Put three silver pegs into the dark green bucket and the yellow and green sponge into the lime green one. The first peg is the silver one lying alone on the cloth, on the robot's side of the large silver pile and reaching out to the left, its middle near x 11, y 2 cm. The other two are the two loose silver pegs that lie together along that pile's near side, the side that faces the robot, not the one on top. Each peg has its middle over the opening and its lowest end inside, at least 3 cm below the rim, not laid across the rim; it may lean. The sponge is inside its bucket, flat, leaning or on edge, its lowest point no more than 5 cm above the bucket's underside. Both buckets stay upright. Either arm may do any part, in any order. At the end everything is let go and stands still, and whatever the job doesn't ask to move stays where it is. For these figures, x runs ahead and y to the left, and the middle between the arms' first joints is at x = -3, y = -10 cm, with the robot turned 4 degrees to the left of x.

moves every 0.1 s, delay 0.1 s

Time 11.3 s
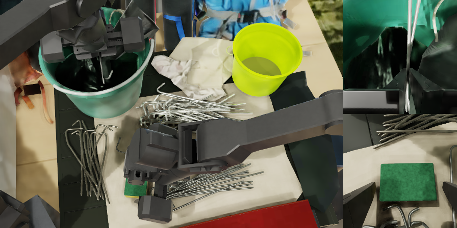C563 R480691308447585502509503600073 L461661366495594534599500516004

R499501500500500500480 L500500500500500500515
hold
hold
hold
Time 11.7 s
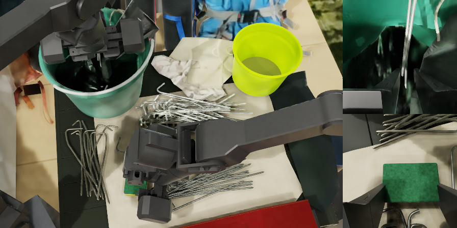C563 R480691308447585502508503600055 L461661366495594534599499517018

hold
hold
R505487500 L500487496500501500500
R510473501 L501473493500503500500
R526460504500501500500 L505459484500515501500
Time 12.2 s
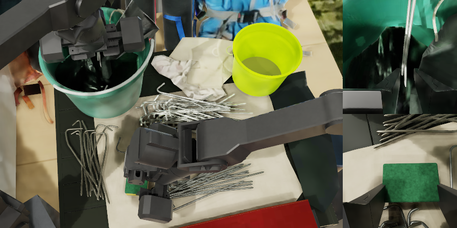C563 R481688308447585502508503600055 L461658365495594534599500516018

R541454506500502500500 L509453477500526502500
R553458512500505498500 L514463472499534503506
R558461515500508497500 L516475471499536503506
R560466523500509495500 L519488469498537504511
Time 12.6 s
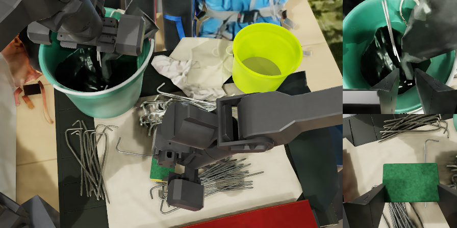C563 R497670311448585504512503599055 L465643356505594533598502480021

R559469529499510494500 L521492467498537506507
R558474536499510493500 L523498464497537507513
R556477540499510492500 L523501464497537506507
R553481545499509491500 L523507464496536507513
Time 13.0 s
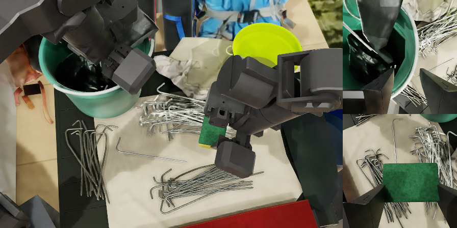C563 R520658324457590510527502596056 L475640342513596525575507434036

R551482549499508490500 L523512464496536508507
R546485554499508489500 L524519463496536509513
R542488558498508488500 L524524464495536509507
R533495562497507488500 L522538466494535510510
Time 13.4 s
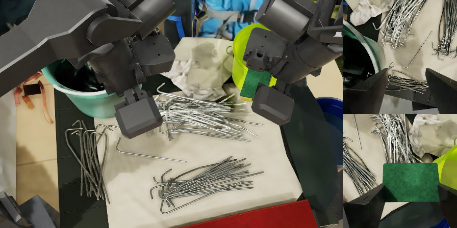C563 R541650347473595513540499592056 L486647325511599511527507404054

R526500565496507487500 L521549469494533510505
R514504555496505489500 L515562477496526508500
R506505543496503491500 L510567486497519506500
R501504523498501495500 L503558495498509504500
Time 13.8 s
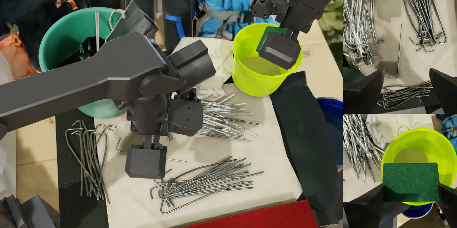C563 R548652370489599508546498589056 L492670315503600501489502401057

R501501508 L500545500499504501500
L499524501
L499508500
hold
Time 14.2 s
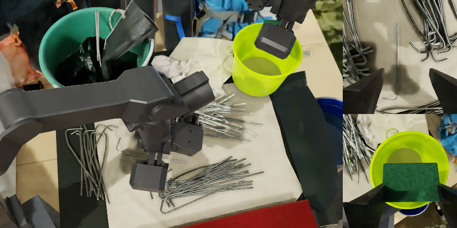C563 R548652371490599508546498589056 L492682315502600501486501401057

hold
hold
hold
hold
R501515502497500497500 L496512505500501500463
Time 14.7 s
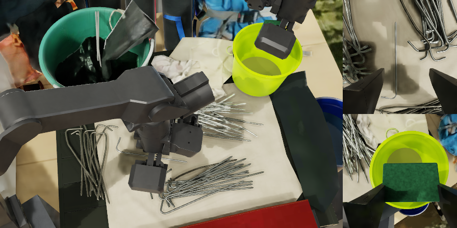C563 R548652371490599508546498589056 L491682314501600500486500401057

R503530505494500494500 L492524510500501500463
R504546506493500493500 L488528513500500501476
R502553505494500494500 L488526511
R501550503496500496500 L492520507500500500510
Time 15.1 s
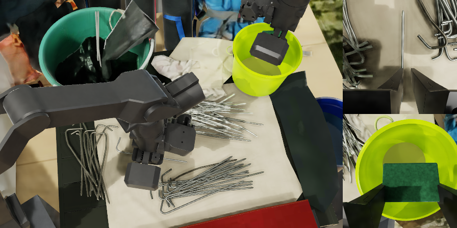C563 R549665373498600501547500588056 L488690318502600500485500401017

R500543501 L497514503
R500529501 L499509501
R500519501 L499506500
R500509501500500500520 L500503500500500501482
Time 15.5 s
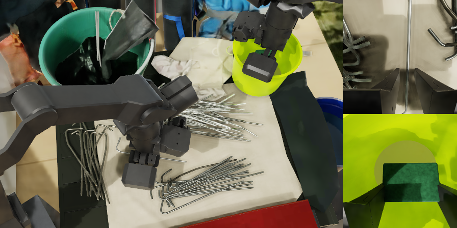C563 R549680373500600498547502588056 L487695319502600501485501401019

R500504500500500500520 L499502499500500501482
R500501500500500500510 L499501500500500501492
hold
hold
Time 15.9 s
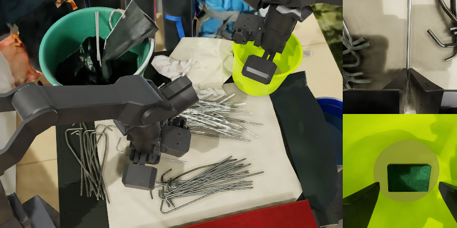C563 R549682374500600498547502588076 L487695319502600500485501401002

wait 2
R501487499 L502494496
R501472499 L506488492
R503455497502501503500 L513473488
R506446494503502505500 L518462486
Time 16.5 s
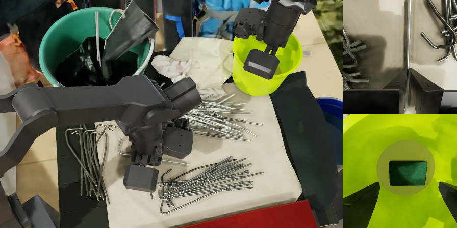C563 R550672373499600499547502588076 L489691316501600499485500401002

R512444489505505509500 L513446490500497495499
R517447485506508512500 L505436495500493491499
R519460484507509513500 L498430505500486485499
R518471485507508513500 L494431511501480482499
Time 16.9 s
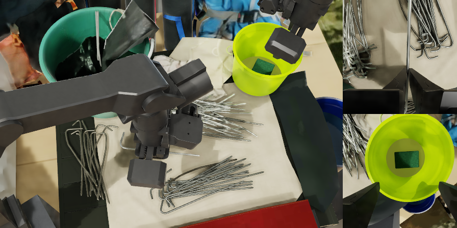C563 R555653369487599506553502585076 L492671314508600500491501400002

R511486491504504508500 L488439520502473482499
R504496497502501503500 L484448524503468483499
L480461530504465486499
L479469532504464489499
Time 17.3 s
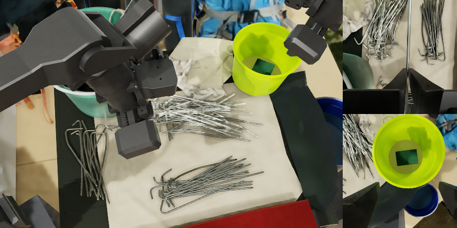C563 R559648366478597512557503582076 L486646325530594513536502407002

L478478534503463493499
L476483536502462495499
L475488536502462496499
L475491537501462497499
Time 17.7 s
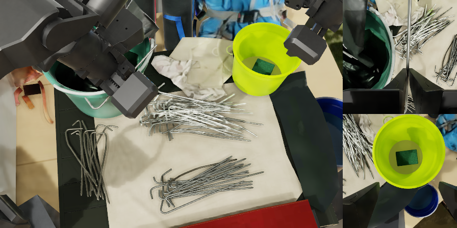C563 R559648366478597512557503582076 L478640338526592530574501433002

L473496538499462498499
L472498538498463499499
L470505538496463500499
L470510538494464500499
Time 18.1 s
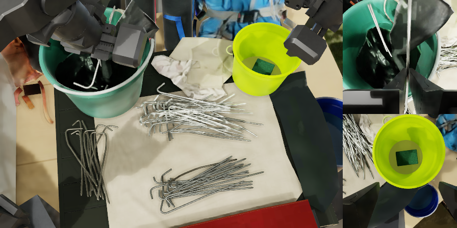C563 R559648366478597512557503582076 L466639354509592537598499479002

L475513532492472500499
L479514525492479500499
L489508513495489500499
L496502504499496499499
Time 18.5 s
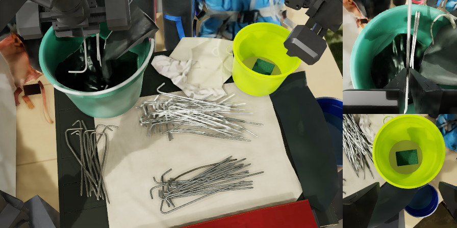C563 R559648366478597512557503582076 L455646366495596527598500518002

L501497500
L501498500
L501498500
L500498500
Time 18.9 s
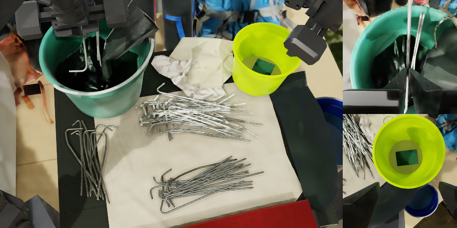C563 R559648366478597512557503582076 L455645366496596528598499518002

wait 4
L500513500
L501528501
L501537501
L500537500
L500528500
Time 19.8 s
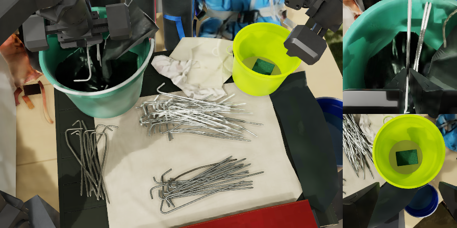C563 R559648366478597512557503582076 L455658366496596528598499517002

L500520500
L500509500500500500514
L500504500500500500514
L500500500500500500513
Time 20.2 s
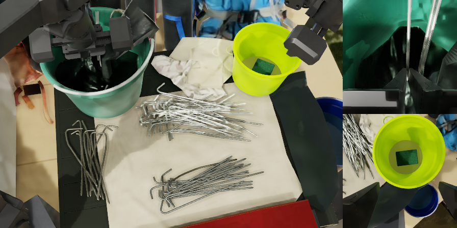C563 R559648366478597512557503582076 L455663366496596528598499517019

hold
L501489496500502501500
L502479493501503500500
L504464484504509500509
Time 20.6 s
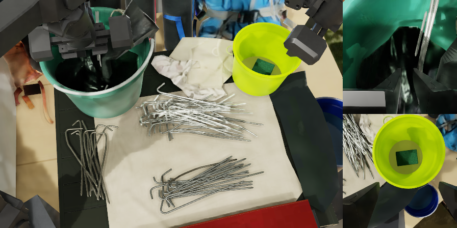C563 R559648366478597512557503582076 L456660366496596528599499516015

L506456477507514500509
L510451470510520500522
L510452466511523500516
L509461470510522500519
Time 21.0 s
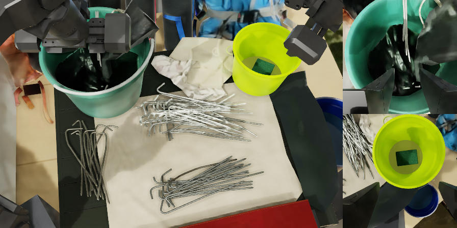C563 R559648366478597512557503582076 L460640354505591540600499490044

L508469475509519499507
L505484487505510500506
L502495495502503500500
hold
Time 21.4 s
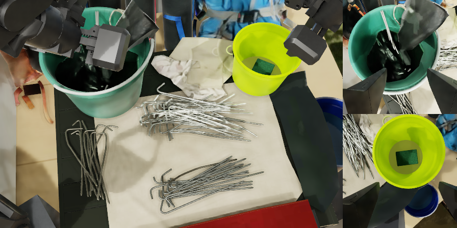C563 R559648366478597512557503582076 L462631348513588546596500473050

hold
hold
hold
hold
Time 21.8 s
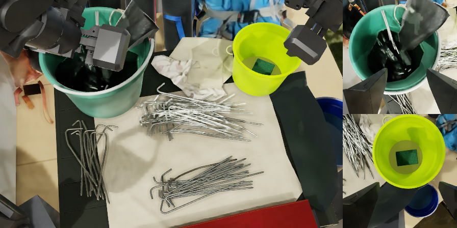C563 R559648366478597512557503582076 L462631348513588546596500473050

hold
hold
hold
hold
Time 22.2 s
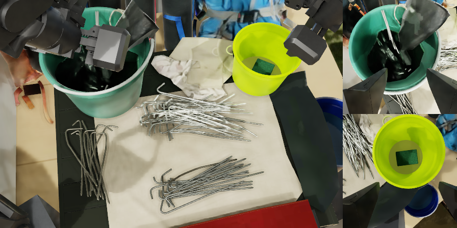C563 R559648366478597512557503582076 L462631348513588546596500473050

hold
hold
hold
hold
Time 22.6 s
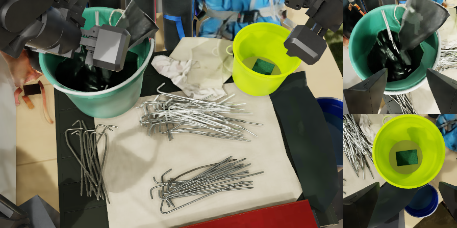C563 R559648366478597512557503582076 L462631348513588546596500473050

hold
hold
hold
hold
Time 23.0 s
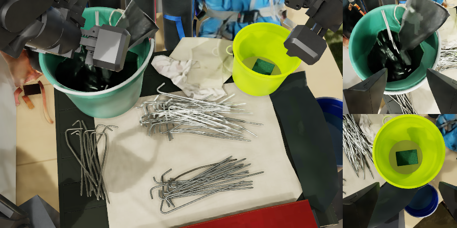C563 R559648366478597512557503582076 L462631348513588546596500473050

done
